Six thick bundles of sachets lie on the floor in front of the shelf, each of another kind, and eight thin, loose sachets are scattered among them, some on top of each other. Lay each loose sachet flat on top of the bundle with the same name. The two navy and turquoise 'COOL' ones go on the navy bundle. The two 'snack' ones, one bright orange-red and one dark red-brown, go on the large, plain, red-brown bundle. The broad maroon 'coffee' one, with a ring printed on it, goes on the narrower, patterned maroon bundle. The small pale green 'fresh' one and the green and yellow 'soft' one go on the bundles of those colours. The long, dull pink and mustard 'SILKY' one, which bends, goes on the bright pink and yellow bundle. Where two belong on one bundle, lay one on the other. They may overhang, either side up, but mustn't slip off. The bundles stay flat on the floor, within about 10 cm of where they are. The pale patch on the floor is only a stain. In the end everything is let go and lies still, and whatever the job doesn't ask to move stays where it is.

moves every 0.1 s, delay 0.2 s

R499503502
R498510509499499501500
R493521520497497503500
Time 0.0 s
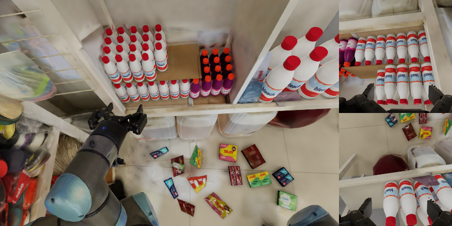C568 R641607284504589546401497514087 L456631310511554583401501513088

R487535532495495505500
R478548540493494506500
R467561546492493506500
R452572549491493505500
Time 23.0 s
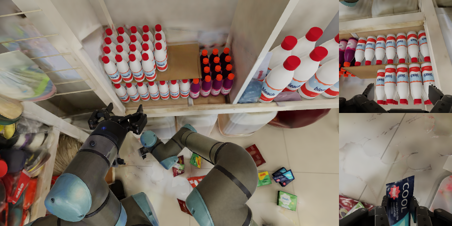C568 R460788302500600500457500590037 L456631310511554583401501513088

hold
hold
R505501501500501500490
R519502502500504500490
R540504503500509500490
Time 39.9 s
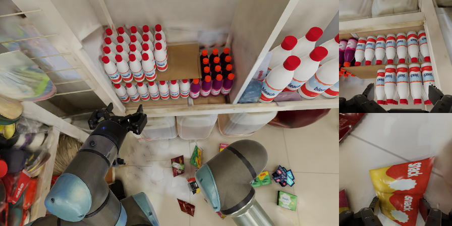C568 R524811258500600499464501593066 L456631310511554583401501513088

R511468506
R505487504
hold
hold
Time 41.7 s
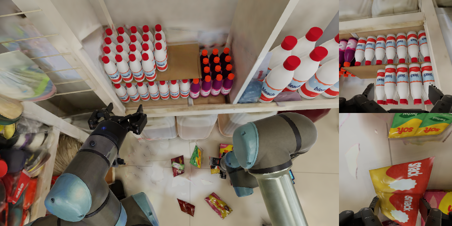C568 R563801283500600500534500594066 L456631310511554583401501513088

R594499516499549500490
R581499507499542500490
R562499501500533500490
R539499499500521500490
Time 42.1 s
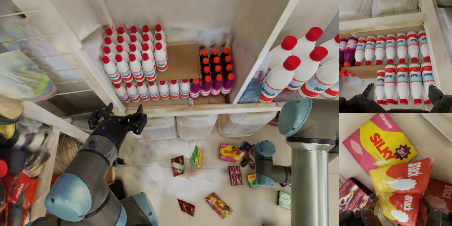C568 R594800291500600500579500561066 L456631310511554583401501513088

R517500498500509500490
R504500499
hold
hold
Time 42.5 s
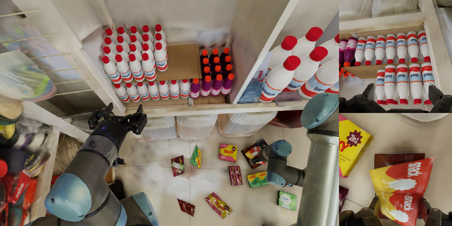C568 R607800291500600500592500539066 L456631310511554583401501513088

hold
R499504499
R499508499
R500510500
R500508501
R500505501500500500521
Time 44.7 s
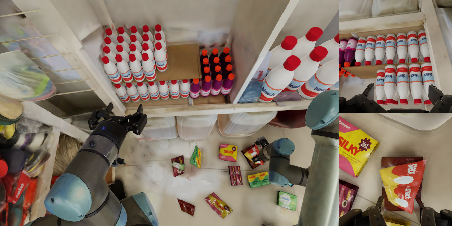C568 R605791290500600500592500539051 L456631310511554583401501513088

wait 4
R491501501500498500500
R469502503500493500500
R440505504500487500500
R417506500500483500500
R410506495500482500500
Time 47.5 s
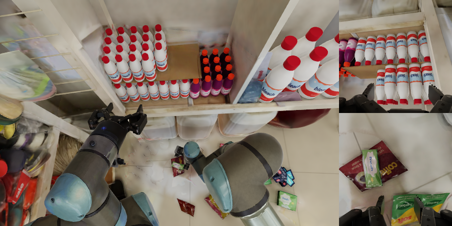C568 R497799287500600500535500594051 L456631310511554583401501513088

R494502496
R501502499
hold
hold
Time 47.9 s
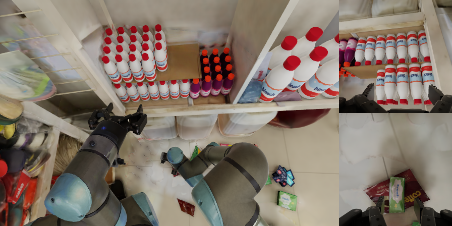C568 R489798284500600500530500596051 L456631310511554583401501513088

R500506499
R500510498
R500513498500499500500
R500513498
R500513499
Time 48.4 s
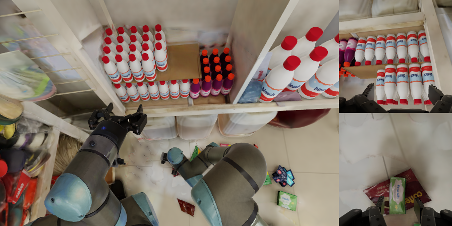C568 R489801284500600500529500596051 L456631310511554583401501513088

R500513499500499500500
R500511499
R500510499
R500507500
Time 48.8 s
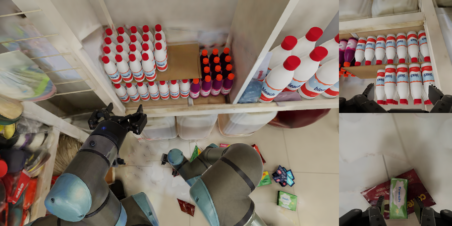C568 R489806283500600500528500596051 L456631310511554583401501513088

R500506500
R500504500
R500503500
R500502500
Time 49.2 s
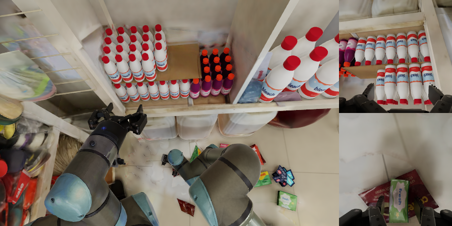C568 R489808283500600500528500596051 L456631310511554583401501513088

R500502500
R500502500500500500466
R500501500500500500466
R500500500500500500468
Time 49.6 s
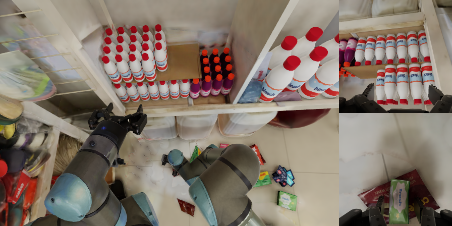C568 R489809283500600500528500596048 L456631310511554583401501513088

R500500499500500500484
R500499499500500500490
R500499500500500500491
R500492500500500500491
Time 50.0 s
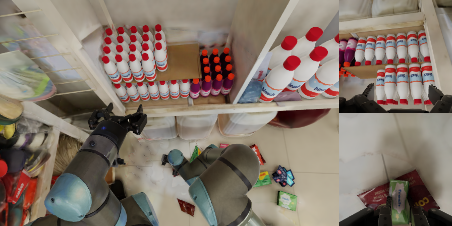C568 R489809283500600500528500596025 L456631310511554583401501513088

R499485501500500500491
R499468501
R499456501
R500446500
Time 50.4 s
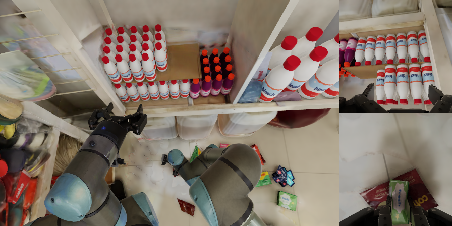C568 R489805283501600500528500596025 L456631310511554583401501513088

R500446500
R507446498
R513446497
R512465497
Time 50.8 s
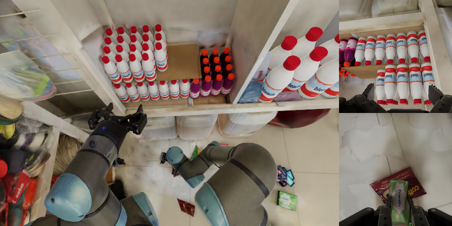C568 R490785283501600500528500596025 L456631310511554583401501513088

R507484502
R502500503
R502500503
R502500503
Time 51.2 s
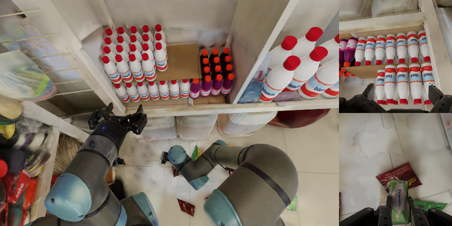C568 R492777281500600500527500596025 L456631310511554583401501513088

R502500503
hold
hold
hold
hold
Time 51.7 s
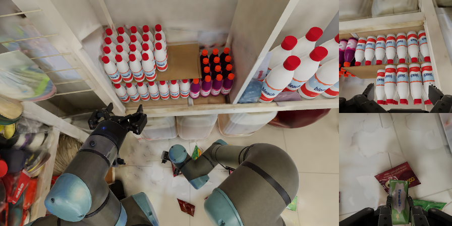C568 R493777282500600500528500596025 L456631310511554583401501513088

R504501502
R516505509500503500490
R536510519500506499490
R557516528500510498490
R575520532499512498490
R591523532499515497490
R606524529499517497490
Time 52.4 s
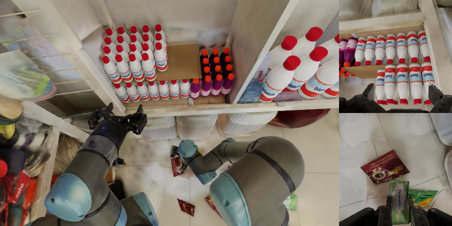C568 R510781291502600500538499593025 L456631310511554583401501513088

R617524521499520496490
R624523510498521497490
R627521497497523497490
R627517483497523497490
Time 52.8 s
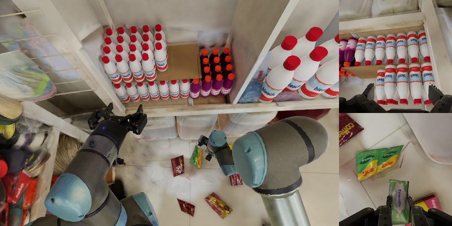C568 R551790300506600498559499581025 L456631310511554583401501513088

R622513470497524497490
R613509458497524497490
R602505448496525498490
R588501440495524498490
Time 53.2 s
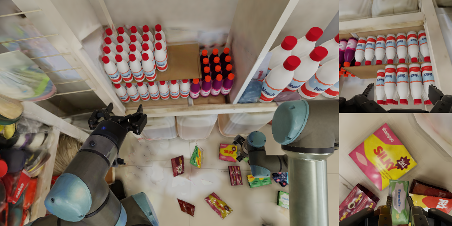C568 R596795291507599492580499560025 L456631310511554583401501513088

R575497436495523499490
R561494436496522499490
R549491438496521500490
R537489442496519500490
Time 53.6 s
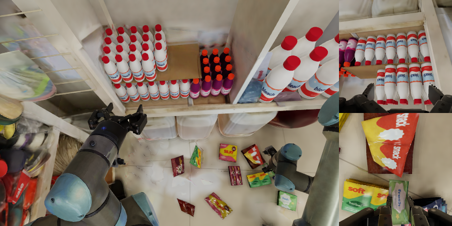C568 R622794271506599485593500537025 L456631310511554583401501513088

R528488449497517500490
R519488456498514500490
R513490465498512501490
R508492474498508501490
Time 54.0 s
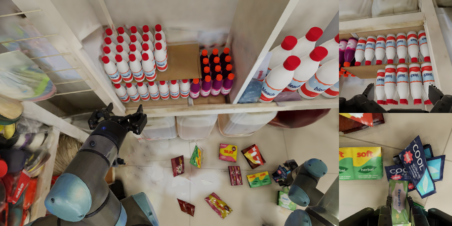C568 R637790250502598480599500512025 L456631310511554583401501513088

R504495484498505500490
R501497492
R499499498
hold
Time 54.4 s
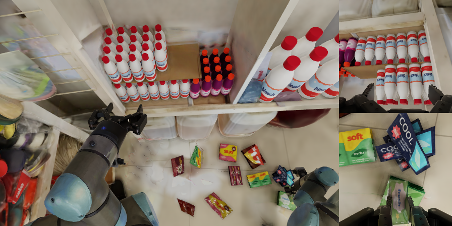C568 R639788243500598478600501504025 L456631310511554583401501513088

hold
hold
hold
R501504496
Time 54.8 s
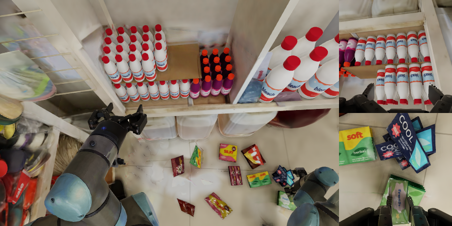C568 R639788242500598478600501504025 L456631310511554583401501513088

R503508492
R503508492
R503508492
R503509491
R504513489
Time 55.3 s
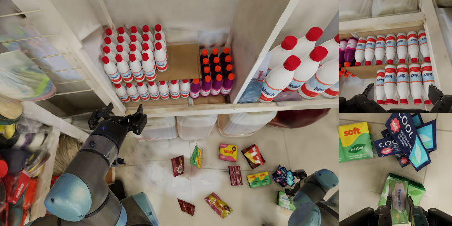C568 R639790240500598478600501504025 L456631310511554583401501513088

R504513489
R504513490
R503512490
R503512492
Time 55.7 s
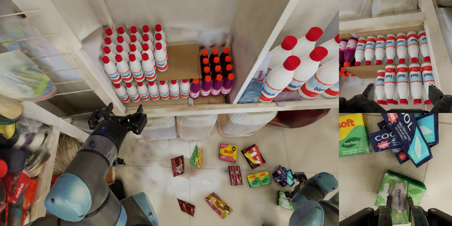C568 R640794237500598478600501504025 L456631310511554583401501513088

R502512493
R502511496
R501508498
R500505499500500500520
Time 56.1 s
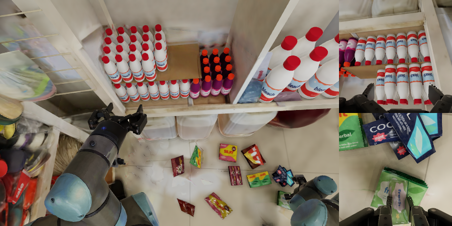C568 R641798235500598478600501504025 L456631310511554583401501513088

R499504499500500501520
R500502499500501500520
R500500499500501500510
R500489501
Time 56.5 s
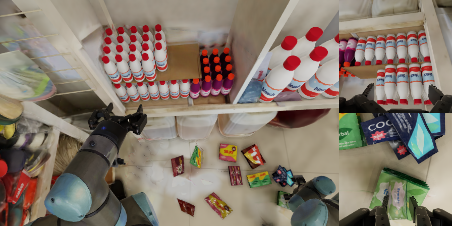C568 R641800234500598478600501504044 L456631310511554583401501513088

R499480502
R495467514500500500536
R489462525500499500536
R484461538500499500534
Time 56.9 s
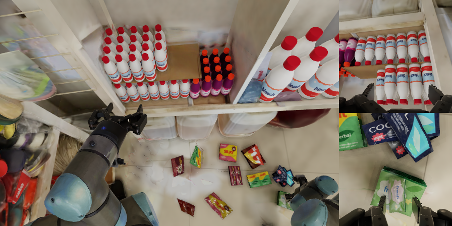C568 R641794235500598478600501503047 L456631310511554583401501513088

R483466543500500500521
R488480530501500500508
R495492513
hold
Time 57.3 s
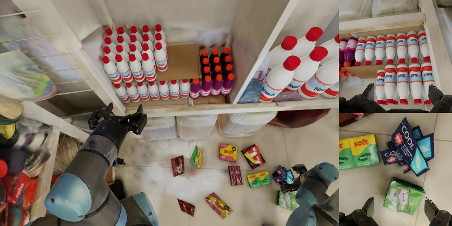C568 R637782248500598478600501504081 L456631310511554583401501513088

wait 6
R500501502500499501500
R498503507500494501500
R496507515501488502500
R492510524502480502500
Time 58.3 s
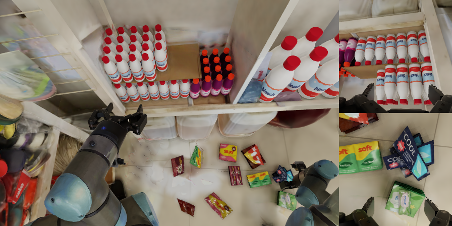C568 R636782249499598478600502505081 L456631310511554583401501513088

R487513531502473503500
R481516537502467503500
R475518542502462504500
R468519547502459505500
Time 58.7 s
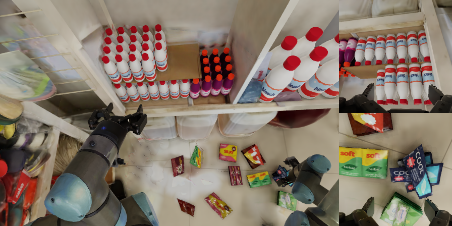C568 R632786259502598481594505535081 L456631310511554583401501513088

R460519551502455505500
R451519553502452505500
R442518553502449505500
R433517552502447506500
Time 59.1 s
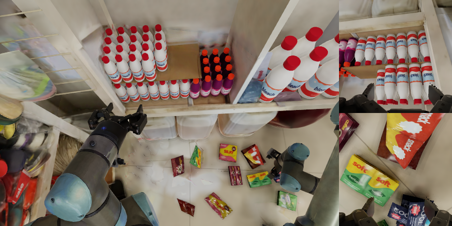C568 R619793277505599486561508579081 L456631310511554583401501513088

R424515548502446506500
R416513543502446505500
R409510537501446504500
R405508530501447504500
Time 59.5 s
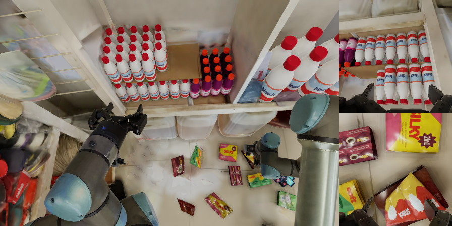C568 R594799295506600492498508600081 L456631310511554583401501513088

R403506522501449504500
R403504513501452504500
R406502505501455504500
R411500499501458503500
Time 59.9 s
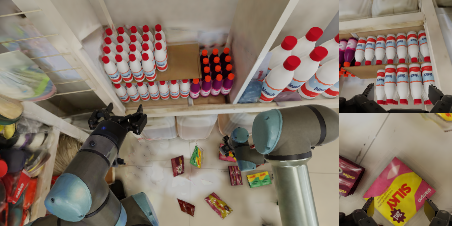C568 R564801304504600497444505583081 L456631310511554583401501513088

R419499494501463503500
R429498491501468502500
R442498489500474502500
R456499490500481501500
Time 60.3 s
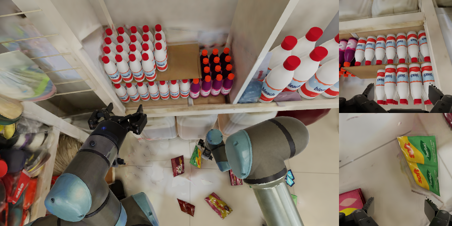C568 R534801305501600499411502546081 L456631310511554583401501513088

R472499493500488501500
R486500495500495500500
R494500497
R496500498
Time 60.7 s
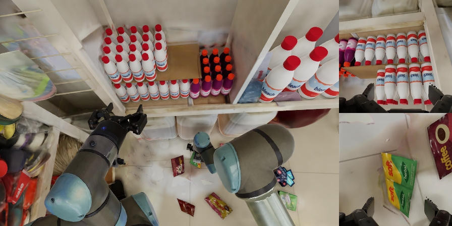C568 R520801302500600500403500525081 L456631310511554583401501513088

R497500499
R497500498
R497500498
R498500499
hold
